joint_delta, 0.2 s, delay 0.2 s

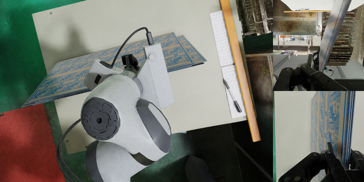R joints 48 51 4 -65 -17 120 -66, 533 306 1136, 20 -7 -98, -83 -55 -13, 25. L joints 93 68 -18 -72 -32 74 142, 284 718 1051, 54 -83 -17, 84 54 -1, 88. Camera 580 282 1867, -13 2 -99, 33 -94 -6

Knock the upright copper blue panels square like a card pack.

R501518506526511502499499 L500500500500500500500499
